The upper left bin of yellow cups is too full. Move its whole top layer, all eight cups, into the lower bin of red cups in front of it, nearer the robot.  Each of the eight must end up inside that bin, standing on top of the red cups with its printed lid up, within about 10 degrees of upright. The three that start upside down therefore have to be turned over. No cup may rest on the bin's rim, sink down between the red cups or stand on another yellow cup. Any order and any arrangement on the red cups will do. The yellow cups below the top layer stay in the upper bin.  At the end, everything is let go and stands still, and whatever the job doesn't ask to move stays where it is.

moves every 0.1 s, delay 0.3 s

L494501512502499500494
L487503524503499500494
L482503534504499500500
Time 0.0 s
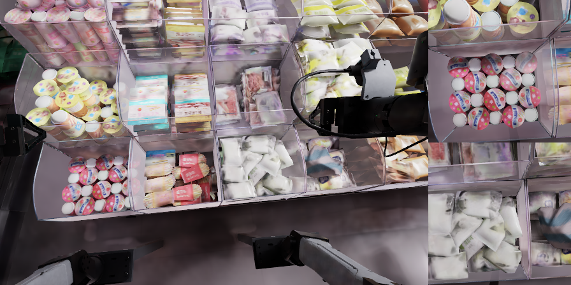C567 R570589305496587549600501505098 L409590294498589546600500504098

L482501536505499500500
L484495538507500500500
L484489538509500501500
L483488539509500501500
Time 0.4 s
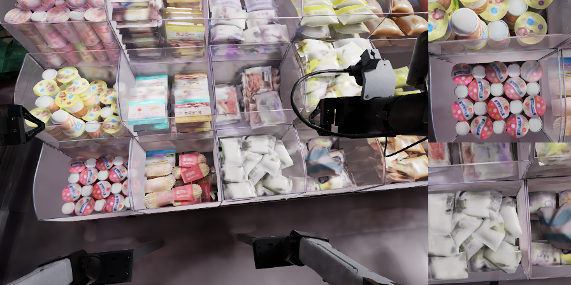C567 R570589305496587549600501505098 L405593301497589546600500507093

L483489539509500500500
L489490527507500500500
L490490524507501500500
L490487524507500500500
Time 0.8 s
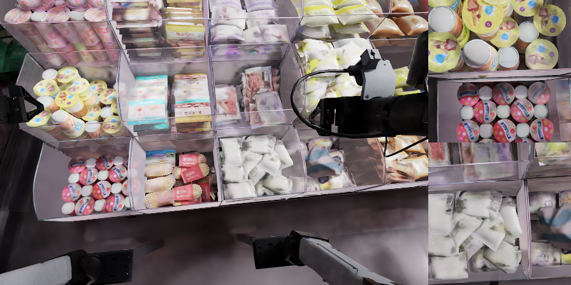C567 R570589305496587549600501505098 L399594314495586551600500509093

L489487527508500500500
L493490520506500500500
L494490517505500500500
L494488516506500500500
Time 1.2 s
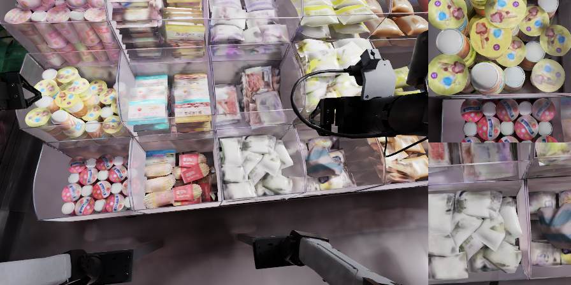C567 R570589305496587549600501505098 L396594320495584554600500509093

L493488517506500500500
L493490515506500500500
L494489515506500500500
L495489514506500500500
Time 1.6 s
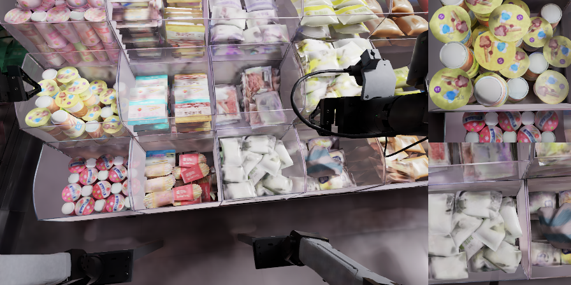C567 R570589305496587549600501505098 L394594325495583555600500509093

L495489514505500500500
L495489513505500500500
L496489510505500500500
L497489507505500500500
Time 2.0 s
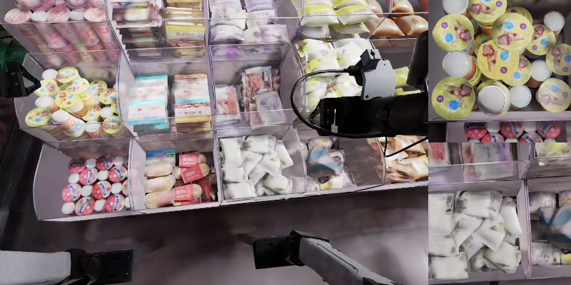C567 R570589305496587549600501505098 L393594328494582556600500510093

L497489507505500500500
L498489506504500500500
L498490506504500499500
L498490506504500499500
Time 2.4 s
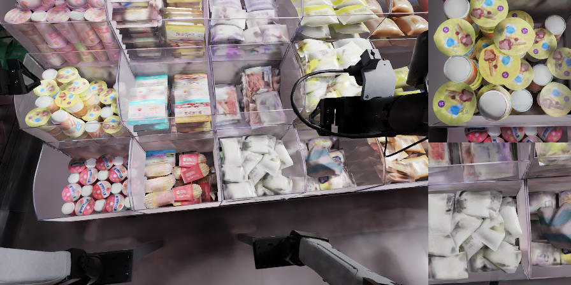C567 R570589305496587549600501505098 L392594329494582557600500510093

L498492504503500499500
L499495503
L500498502
hold
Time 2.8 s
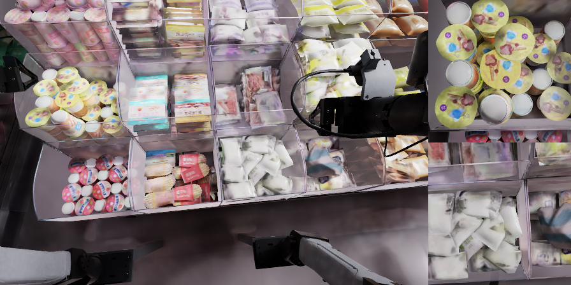C567 R570589305496587549600501505098 L392592330494581559600500510093

hold
hold
hold
L504511507498501500493
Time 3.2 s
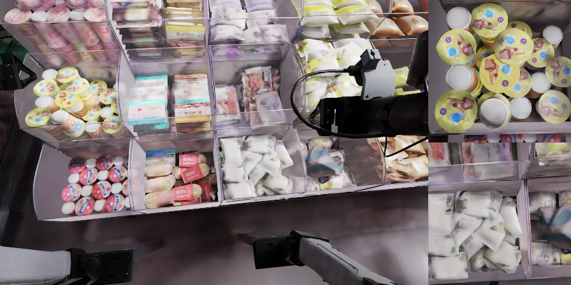C567 R570589305496587549600501505098 L392591330495580560600499510093

L508522515497502500493
L511533521495502500500
L515542523492503500500
L516547522490503500500
L514547522489502500500
L513545522490502500500
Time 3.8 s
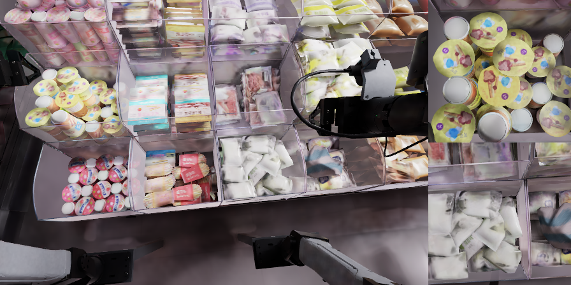C567 R570589305496587549600501505098 L392595336495579561600499509087

L513541523491502501500
L513533526494502502500
L512527526496502503500
L509517518497501503500
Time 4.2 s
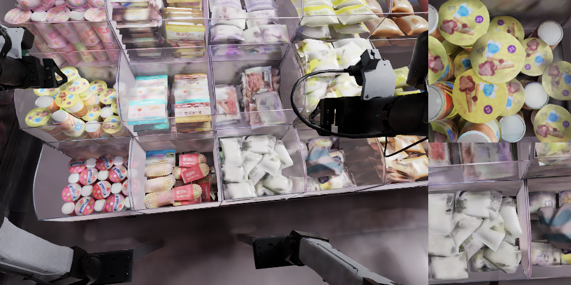C567 R570589305496587549600501505098 L396610344499585552600498505087

L506517515497501502500
L503514514498501502500
L502516514497501502500
L503515511497501502500
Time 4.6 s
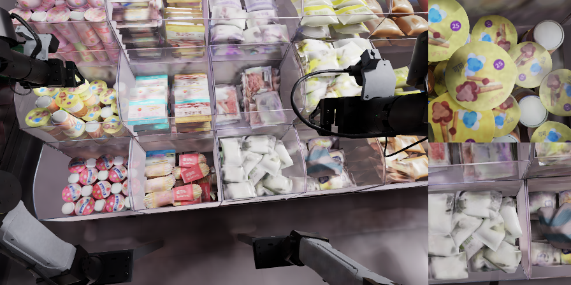C567 R570589305496587549600501505098 L400620353501588548600497503087

L502512508497501502500
L500508505498501502500
L498506504498501502500
L497507503498501502500
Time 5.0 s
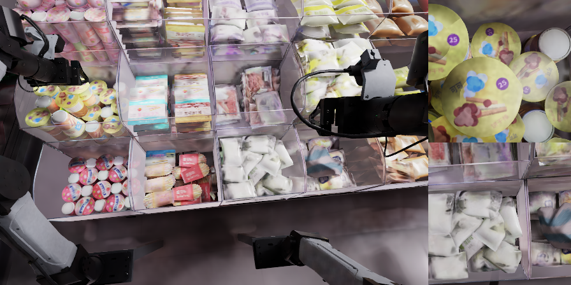C567 R570589305496587549600501505098 L399624357501588547600497503087

L496508502498501502500
L496509501497501502500
L496507502498502502500
L496506500498502502500
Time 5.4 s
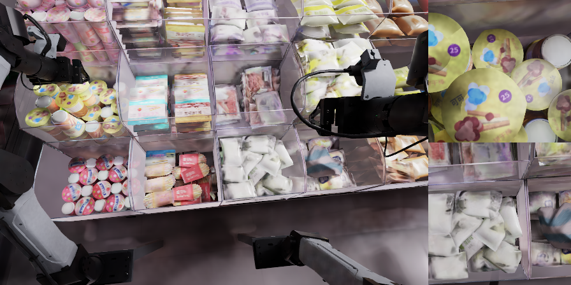C567 R570589305496587549600501505098 L398625359501588547600497503087

L497505498497502502500
L498503498498502502500
L499503498498502502500
L500504497498502502500
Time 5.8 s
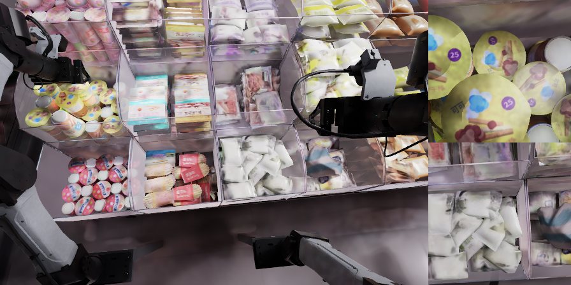C567 R570589305496587549600501505098 L397626360501588547600498503087

L499504497498502502500
L499504497498501502500
L499504497
L499503498
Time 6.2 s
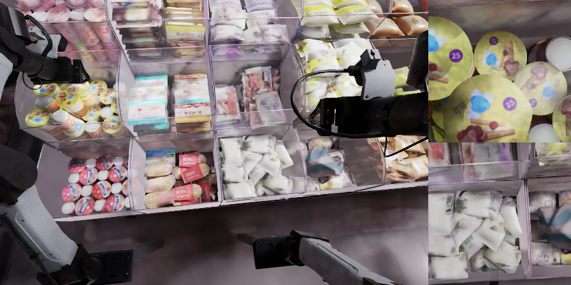C567 R570589305496587549600501505098 L397626361501588547600498502087

L500503498
L500503499
L501502499
L501502499
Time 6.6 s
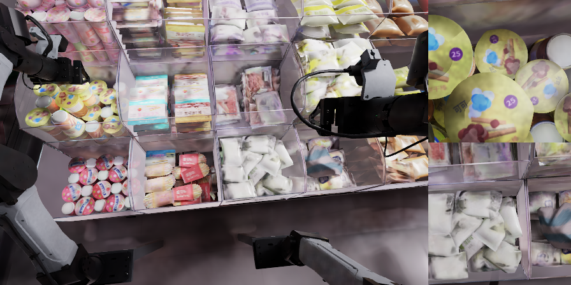C567 R570589305496587549600501505098 L397627360500589546600499501087

L501502500
L502502500
L501502500
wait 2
L496504496
L491506493
L491512495
L491509499
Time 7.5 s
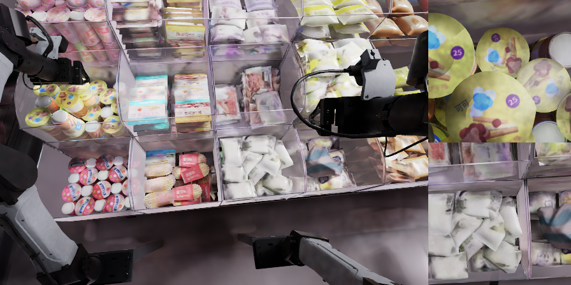C567 R570589305496587549600501505098 L397627360500589545600499502087

L495502501
L499500502
L500499504503501500500
L500500504
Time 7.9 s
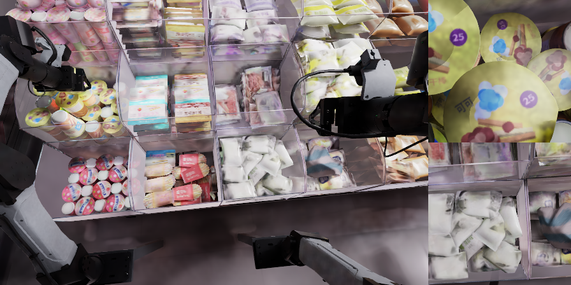C567 R570589305496587549600501505098 L395634359500591542600499502087

L500501503
L501503504
L501506504
L502507504
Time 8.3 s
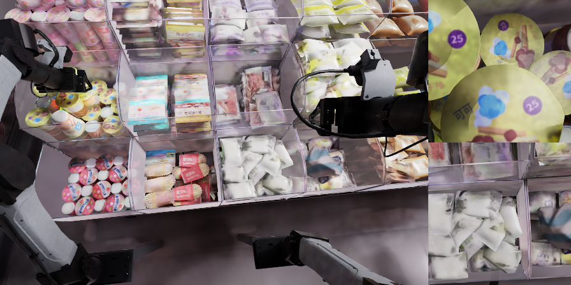C567 R570589305496587549600501505098 L394636359499590543600500502087

L502509504
L501509504
L501506503
L501502503
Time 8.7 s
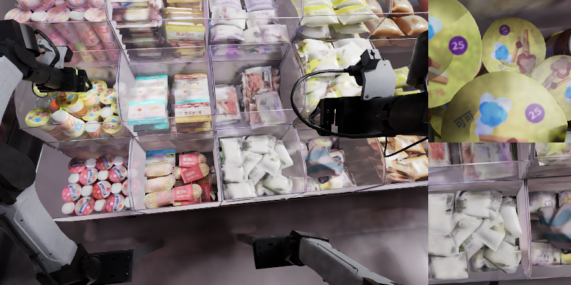C567 R570589305496587549600501505098 L394636360499590544600500502086

L501500503
L500499503
L500499503
hold
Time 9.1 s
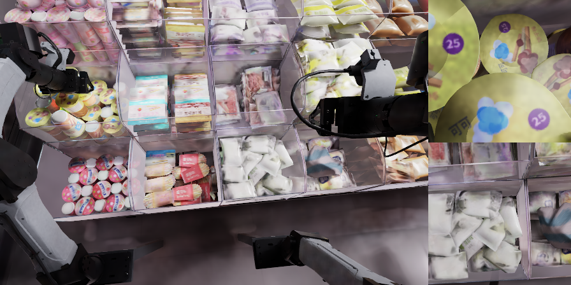C567 R570589305496587549600501505098 L394638361499590543600500502086

hold
hold
hold
hold
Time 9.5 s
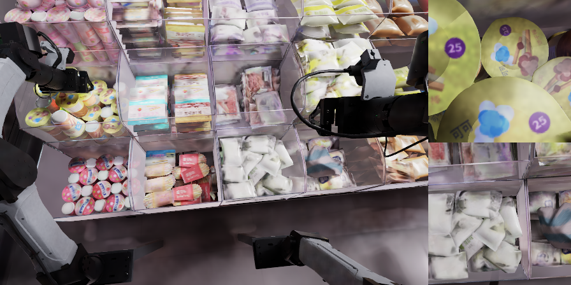C567 R570589305496587549600501505098 L394638361499590544600500502086

L501501500500501500466
L501500500500500500466
L500501500500500500484
L500501499500500500492
L500501499500500500492
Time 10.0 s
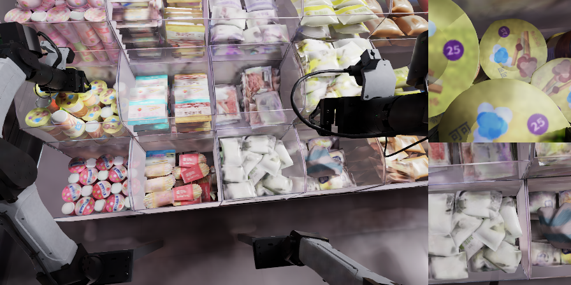C567 R570589305496587549600501505098 L394638362500589545600499502061

L501501499500500500492
L504489502
L508478505
L513463505502496500490
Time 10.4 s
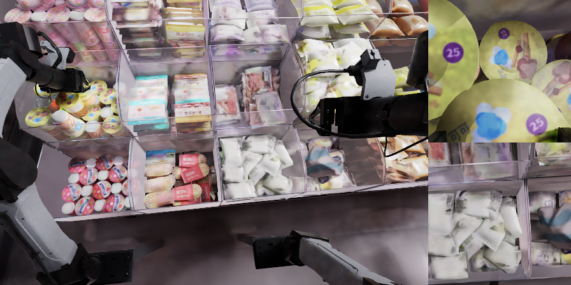C567 R570589305496587549600501505098 L394638362500589545600499502061

L519451509506493502490
L521446507509487502490
L518444507511482503490
L512440503512478503490
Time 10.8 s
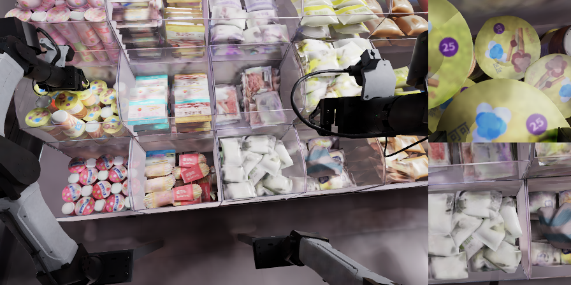C567 R570589305496587549600501505098 L397634361500591542600498503061

L505428500515476504490
L500432500515481504490
L497441499513486503490
L495454499510491503490
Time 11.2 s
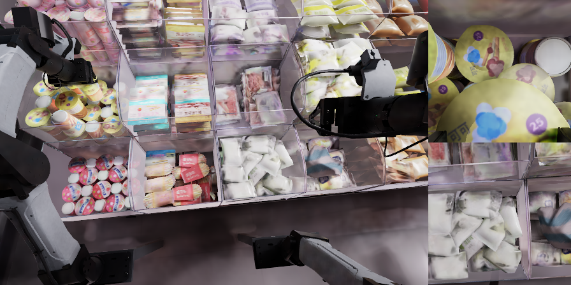C567 R570589305496587549600501505098 L404630362495590542599499514060

L496462499508494502490
L498464499508496502490
L498465500508497502490
L499469500507497502490
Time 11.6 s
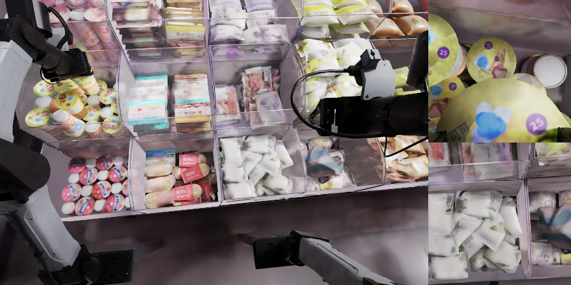C567 R570589305496587549600501505098 L404623362488588546597500525060

L500475500506498502490
L501486499503499501490
L501497499
L501504500
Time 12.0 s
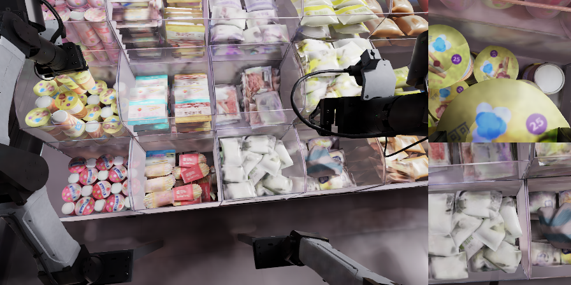C567 R570589305496587549600501505098 L403616363486585550596500528060

L500506500
L500505500
L500505500
L500505501
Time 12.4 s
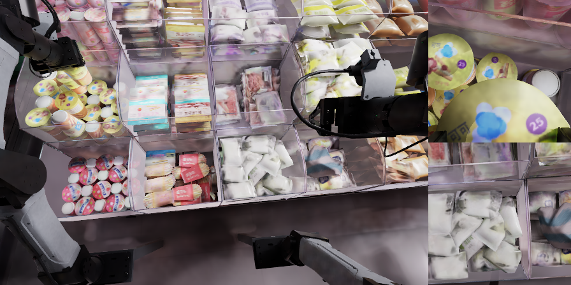C567 R570589305496587549600501505098 L403613362484584552596500529060

L500505501
L500504501
L500504501
L500504501
L503503486499506500490
L506502472499511500490
L506500472498510500490
L509487469501513500490
L511484465502515500490
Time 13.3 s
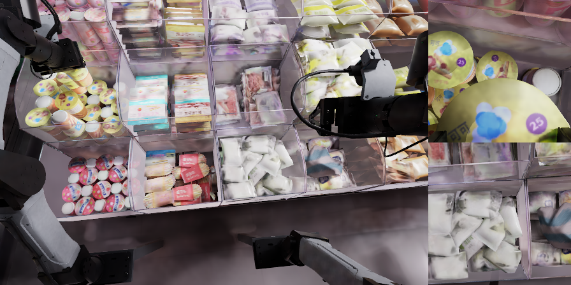C567 R570589305496587549600501505098 L404615361485585551596501527060

L509490470500512500490
L509491470501513500490
L510496465500515500490
L507500470499512500490
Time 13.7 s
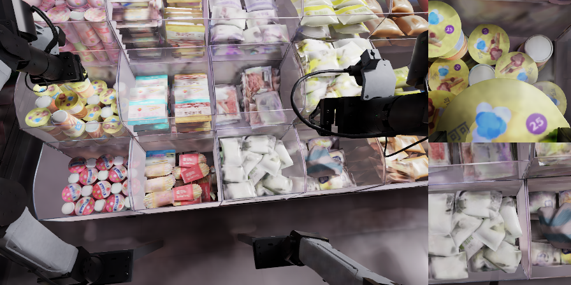C567 R570589305496587549600501505098 L408613351491585551599501516060

L508497469500514500490
L510499465500515500490
L508501471500512499490
L509500469501514499490
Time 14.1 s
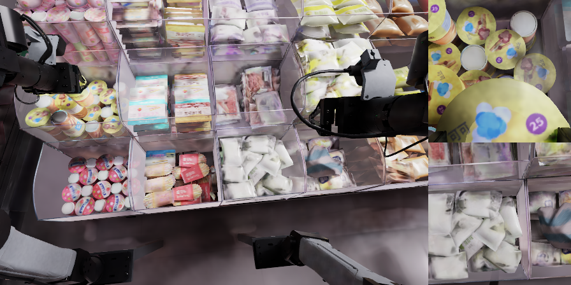C567 R570589305496587549600501505098 L411611341497586552600502503060

L511502464500515499490
L509504471499513499490
L510504469500514499490
L511510463499516499490
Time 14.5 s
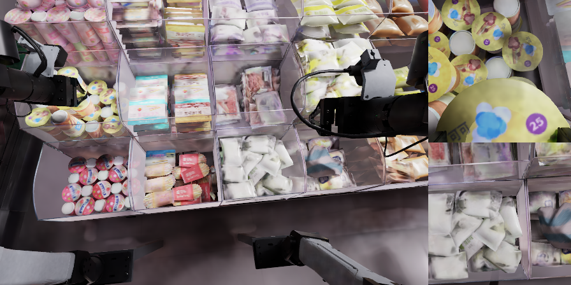C567 R570589305496587549600501505098 L414611332503586551600502492060

L509511469499513499490
L510512469500514499490
L512518465499516499490
L513525461498518499490
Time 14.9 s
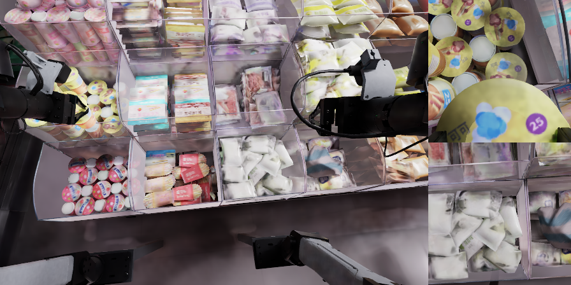C567 R570589305496587549600501505098 L417612323509586549598502480060

L513526463499520499490
L509519476500515499490
L509523478501515499490
L509529476501515499490
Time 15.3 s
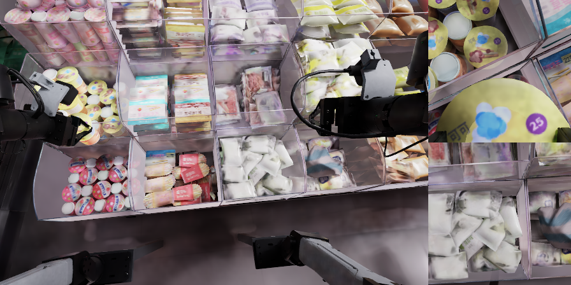C567 R570589305496587549600501505098 L420617312515588545594501466060

L508525478500512498490
L508526478500513498490
L509529477501514498490
L508525479500512498490
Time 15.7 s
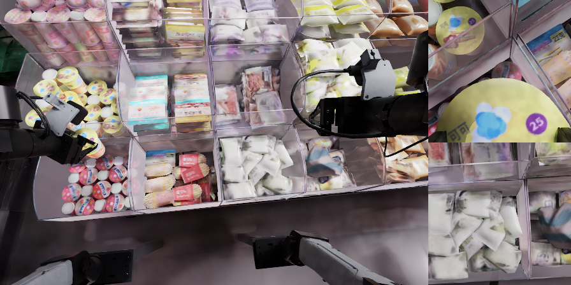C567 R570589305496587549600501505098 L422625303521589541588501453060

L509527478500513498490
L509530477501514498490
L508526479500512497490
L509527478500513497490
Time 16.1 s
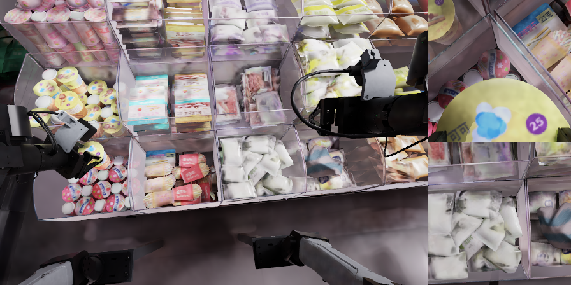C567 R570589305496587549600501505098 L423632299525589539583501445060

L510530477501514498490
L509526479500512497490
L510527477500513497490
L510529476501514497490
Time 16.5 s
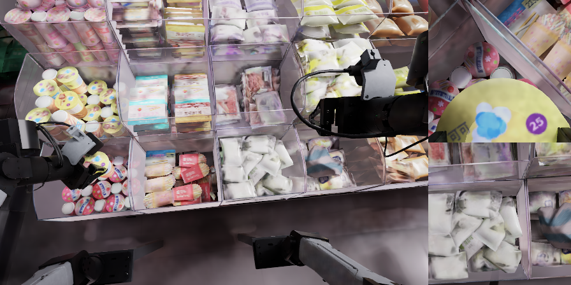C567 R570589305496587549600501505098 L425640293528589535577501436060

L510525478500511497490
L510527478500512497490
L510530478501512497490
L510527479500510497490
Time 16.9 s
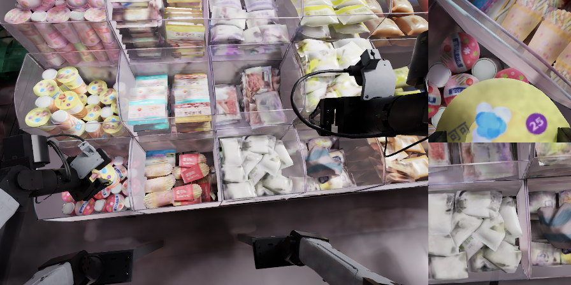C567 R570589305496587549600501505098 L427649285533590529568499426060

L511531480499509497490
L512533484500508497490
L512532482498507496490
L511532483497505495490
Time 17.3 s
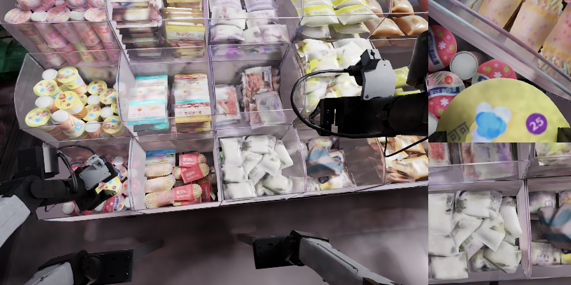C567 R570589305496587549600501505098 L428656282534590528561502421060

L511529488498503495490
L512528487497503495490
L512524486497502495490
L511520488497502495490
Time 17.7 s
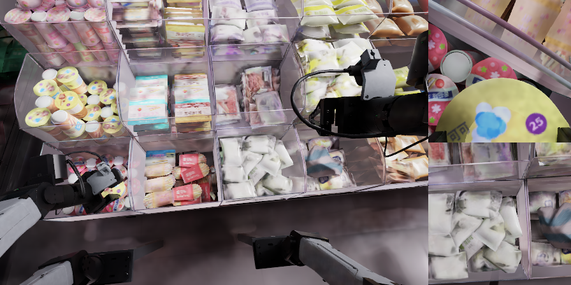C567 R570589305496587549600501505098 L429665281534590528558503419060

L510518489497501495490
L510516489497501495490
L510515489497501495490
L510515489497501495490
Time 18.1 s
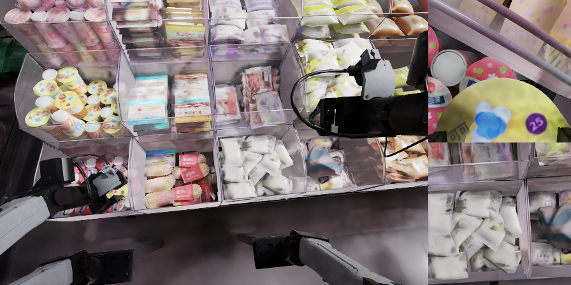C567 R570589305496587549600501505098 L429670281535590528557503418060

L510515489496501495490
L511513487496501495490
L510509487497501495490
L509507487497500496490
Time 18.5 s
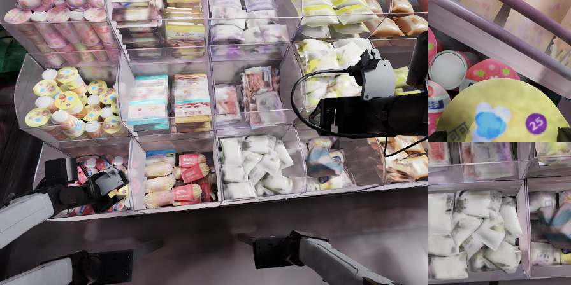C567 R570589305496587549600501505098 L429673282535590528557503418060

L509506488497500496490
L509506488497500496490
L508506488497500496490
L507505490498500496490
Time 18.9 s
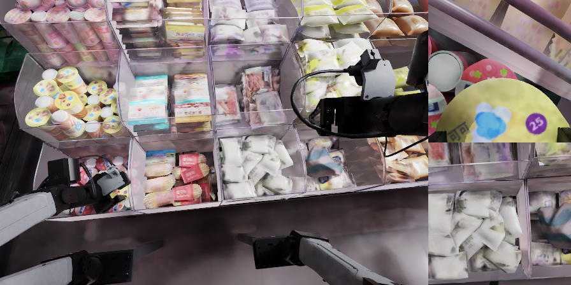C567 R570589305496587549600501505098 L430674282535590527556503417061

L505504492498500497490
L503503494
L502502496
L501502497
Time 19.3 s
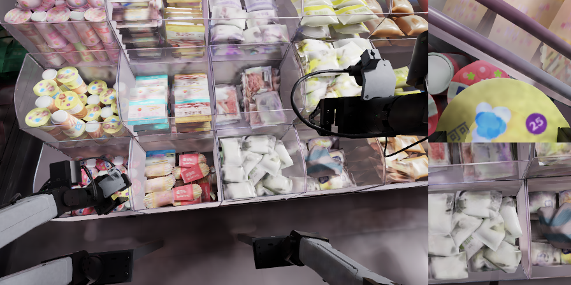C567 R570589305496587549600501505098 L431675280537589526556501417061

L500502497
L500502497
L500501497
L500501498
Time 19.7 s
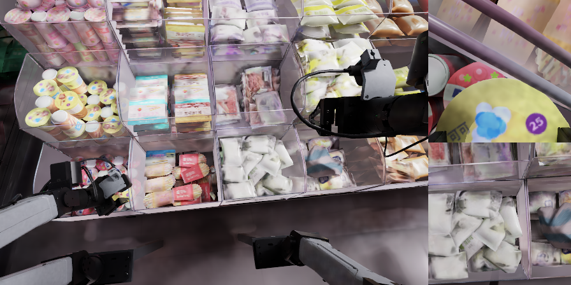C567 R570589305496587549600501505098 L432675279539589526557499418061

L500501498
L500501498
L500501498
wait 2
L499501499500500500526
L499501499500500500526
L499500501500500500515
L499499501
hold
L499499501
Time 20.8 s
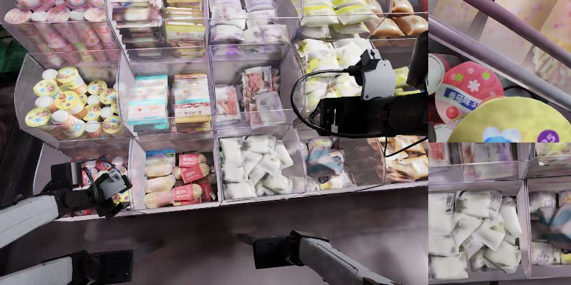C567 R570589305496587549600501505098 L432676279539589526557499418084

L498495505
L496491507
L494484509
L491477512503501501500
